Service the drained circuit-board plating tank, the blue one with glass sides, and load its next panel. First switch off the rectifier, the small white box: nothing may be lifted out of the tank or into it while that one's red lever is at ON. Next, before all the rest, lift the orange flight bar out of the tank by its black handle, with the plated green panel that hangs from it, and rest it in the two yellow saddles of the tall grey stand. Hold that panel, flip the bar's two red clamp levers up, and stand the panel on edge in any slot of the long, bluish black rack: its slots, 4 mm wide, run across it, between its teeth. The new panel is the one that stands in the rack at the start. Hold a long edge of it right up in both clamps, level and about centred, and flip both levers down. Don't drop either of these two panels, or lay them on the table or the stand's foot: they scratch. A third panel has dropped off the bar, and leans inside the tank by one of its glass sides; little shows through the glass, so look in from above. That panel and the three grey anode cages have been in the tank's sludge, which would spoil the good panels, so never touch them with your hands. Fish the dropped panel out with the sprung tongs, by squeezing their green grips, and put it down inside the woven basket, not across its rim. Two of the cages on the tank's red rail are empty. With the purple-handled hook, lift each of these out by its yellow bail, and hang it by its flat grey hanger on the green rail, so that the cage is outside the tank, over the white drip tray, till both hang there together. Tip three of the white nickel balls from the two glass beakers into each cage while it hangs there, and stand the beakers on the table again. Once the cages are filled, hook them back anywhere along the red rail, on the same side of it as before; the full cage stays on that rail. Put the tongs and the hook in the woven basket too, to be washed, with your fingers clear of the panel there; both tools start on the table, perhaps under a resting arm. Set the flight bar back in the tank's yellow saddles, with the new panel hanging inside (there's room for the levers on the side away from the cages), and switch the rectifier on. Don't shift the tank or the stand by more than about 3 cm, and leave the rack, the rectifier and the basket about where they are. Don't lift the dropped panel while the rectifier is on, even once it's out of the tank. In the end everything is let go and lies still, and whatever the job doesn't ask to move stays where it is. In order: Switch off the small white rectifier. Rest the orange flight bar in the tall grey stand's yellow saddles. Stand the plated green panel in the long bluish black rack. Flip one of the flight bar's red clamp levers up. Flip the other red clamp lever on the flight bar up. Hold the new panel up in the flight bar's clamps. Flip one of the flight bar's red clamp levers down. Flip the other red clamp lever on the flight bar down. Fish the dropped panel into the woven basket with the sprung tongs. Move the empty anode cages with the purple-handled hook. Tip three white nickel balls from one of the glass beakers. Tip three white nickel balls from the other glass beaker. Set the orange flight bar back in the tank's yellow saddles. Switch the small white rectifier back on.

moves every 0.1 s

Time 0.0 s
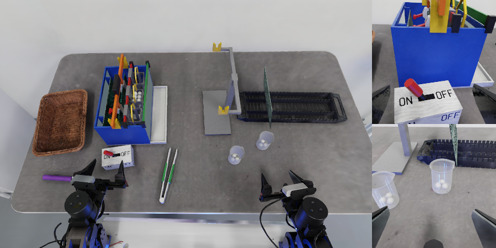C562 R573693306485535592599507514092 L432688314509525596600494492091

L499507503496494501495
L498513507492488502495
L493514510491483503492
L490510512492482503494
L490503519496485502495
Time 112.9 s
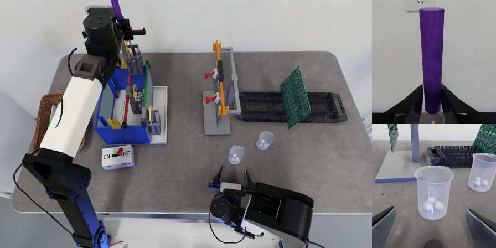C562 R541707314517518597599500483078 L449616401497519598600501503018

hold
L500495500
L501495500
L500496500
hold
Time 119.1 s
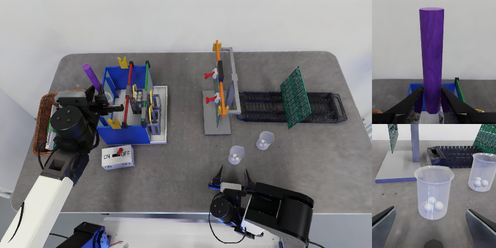C562 R541707314517518597599500483078 L437631350498516599600500502018

L494504494
L495504494
L497505496
L500505497
L500505498
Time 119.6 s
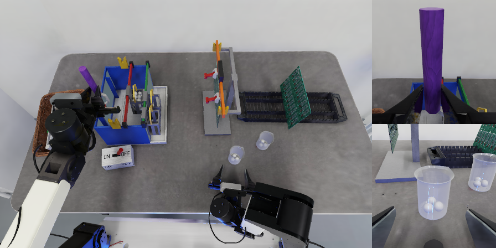C562 R541707314517518597599500483078 L434631348498516599600500502018

L500504498
L501504498
L500504498
L500503499
L500502500
hold
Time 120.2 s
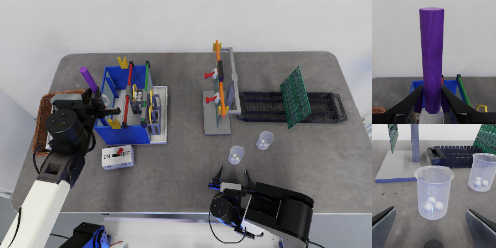C562 R541707314517518597599500483078 L435632348498517599600501501018

hold
R503503510
R505506520
R503505523501499500500
R500502521
R500501517
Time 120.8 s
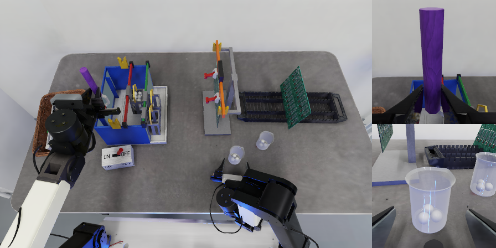C562 R543709322518518597598500482078 L434632348498517599600501501018

R499500510
R499501508
R500501508
R500502509
R500502508
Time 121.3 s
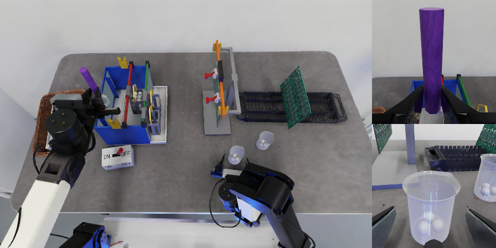C562 R544710326517518597598500482078 L434632348498517599600501501018

R500501508
R500501508
R499501506
R499501503500499500460
R499500501500500500460
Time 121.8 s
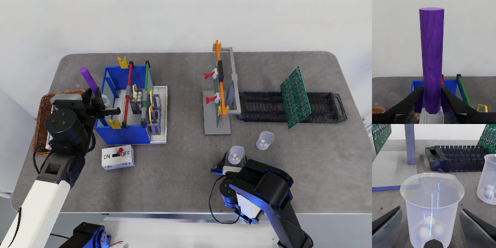C562 R544711329517518597599500483064 L434632348498517598600501501018

R500500501500500500460
R500500501500500499460
R500500500500500500460
R500500500500500500460
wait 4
R500483500
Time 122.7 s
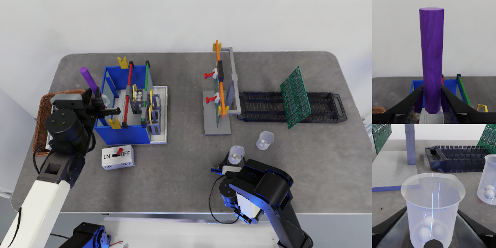C562 R544711329517518597599499483048 L434632348498517598600501501018

R500466500
R488456506499497495490
R478458510497495487490
R467467514495492481490
R462476515494491478490
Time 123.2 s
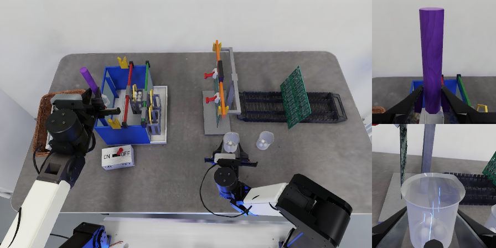C562 R535690334513517598599487489048 L434632348498517598600501501018

R462484515494491479490
R464486514495491481490
R474491511497493486490
R473492511497493486490
R468490513496493485490
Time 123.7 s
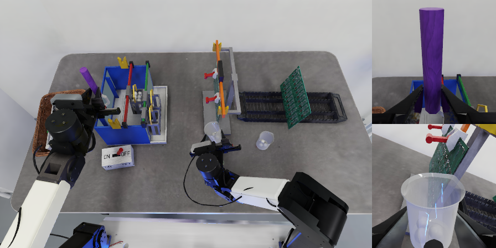C562 R521685341507522597592462502048 L434632348498517598600501501018

R472490510497493488490
R473492509497493487490
R469491511496493484490
R472490509497493488490
R473491509497493488490
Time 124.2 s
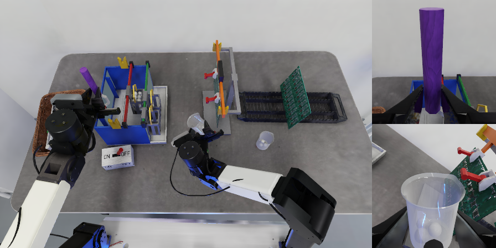C562 R508681346501527596582444515048 L434632348498517598600501501018

R470491513497492485490
R474491510497493489490
R476492509497493489490
R476492510497493488490
R476491510497493489490
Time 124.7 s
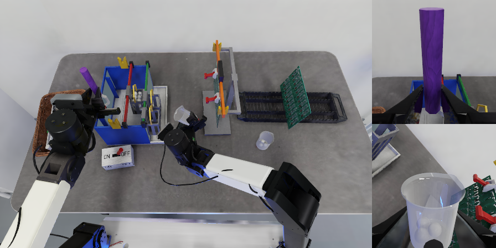C562 R497678352497533594567431526048 L434632348498517598600501501018

R484494505499496493490
R487495504499496494490
R487495505499496494490
R486493506499496496490
R488494505499497496490
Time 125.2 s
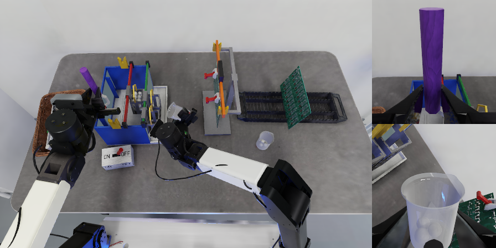C562 R492676354495536593559425532048 L434632348498517598600501501018

R490495504499498497490
R491495504500498497490
R490495504500497497490
R490495504500497497490
R492495503
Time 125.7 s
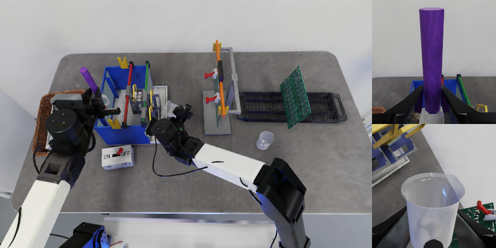C562 R489675356494538592552422535048 L434632348498517598600501501018

R495496502
R496496501
R496496501
R496496501
R497497500
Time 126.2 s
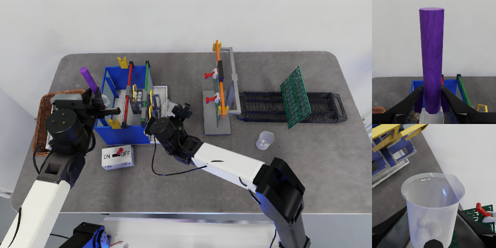C562 R488675356494538592552422535048 L434632348498517598600501501018

R498498500
R499498500
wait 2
R497499500500500493490
R495500500501500485490
R496502498501500478490
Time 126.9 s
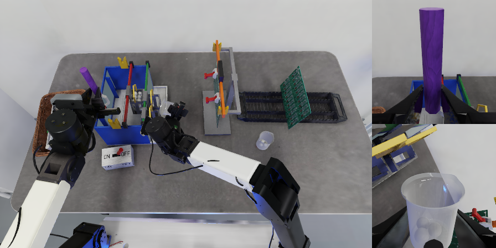C562 R486673357495537593547419535048 L434632348498517598600501501018

R498504498501501476490
R499502499501501476490
R500501499501501477490
R501499499501501478490
R501498499501502479490
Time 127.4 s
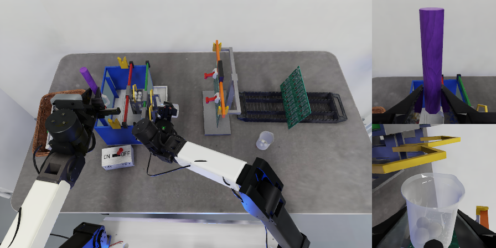C562 R483673357508535593514407534048 L434632348498517598600501501018

R501498499501502479490
R500498498501502479490
R501498499500502480490
R501498499500501482490
R503498499500501484490
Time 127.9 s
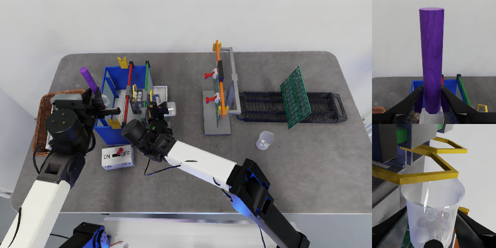C562 R481672356517531593489406533048 L434632348498517598600501501018

R502498499501501486490
R502498499501502486490
R502498499501502486490
R502498499500502486490
R502498499500501487490
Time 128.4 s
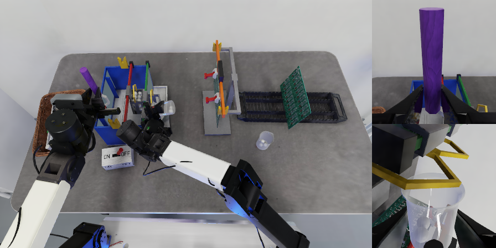C562 R480670356523527594472410532048 L434632348498517598600501501018

R502498499501501487490
R502498499501501487490
R502499499501501491490
R502499500501502495490
R502500500
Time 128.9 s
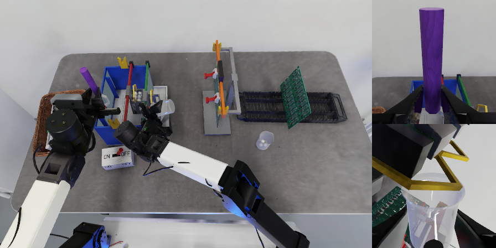C562 R479669356526523594462413532048 L434632348498517598600501501018

R503502499
R503502499
R503502499
R503502499
R502501500
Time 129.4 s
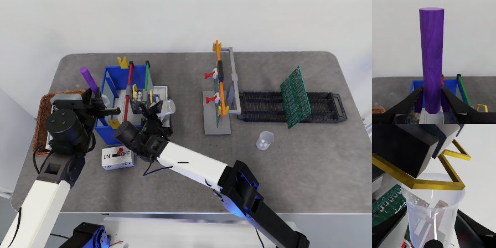C562 R480669356527522594461414532048 L434632348498517598600501501018

hold
hold
hold
hold
R503502500499499508490
R505503501499499516490
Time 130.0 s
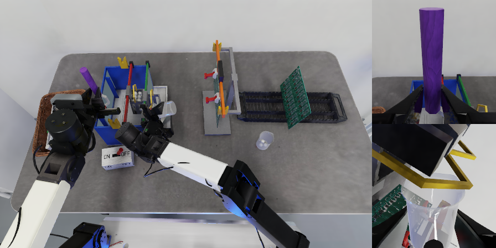C562 R481671356526524593464413533048 L434632348498517598600501501018

R505500502499499522490
R505497503499500525490
R504498502499499525490
R504500501499499524490
R505500500500499524490
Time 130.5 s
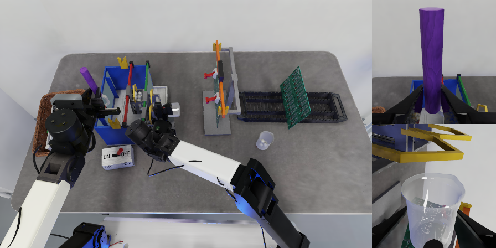C562 R484672356518532593491406534048 L434632348498517598600501501018

R507500499501500525490
R511500498502501525490
R514501496503502525490
R517502494504504524490
R519502493505505524490
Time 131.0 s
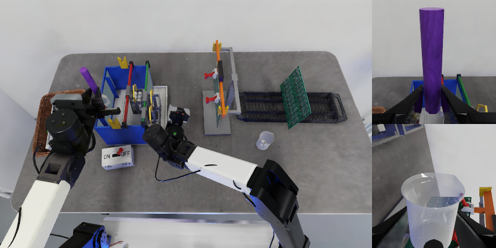C562 R493675352511534594527409530048 L434632348498517598600501501018

R521503492505505524490
R523502492505505525490
R523502492506505525490
R523502491506505524490
R524503491506505524490
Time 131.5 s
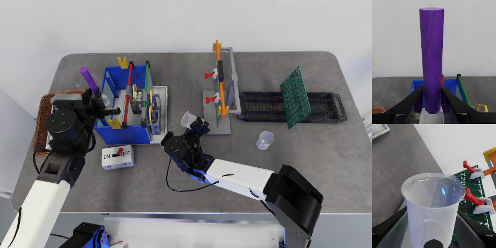C562 R506680347510530595558421519048 L434632348498517598600501501018

R525502491506506524490
R525503490506506524490
R526503490506506524490
R527503490507506524490
R527502490507507524490
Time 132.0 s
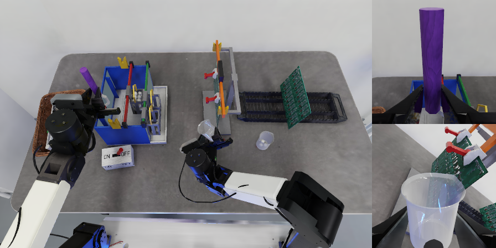C562 R520685341511525596582443506048 L434632348498517598600501501018

R527503489507507523490
R527504489506506523490
R528506489506506523490
R528508489506506523490
R527512489506506523490
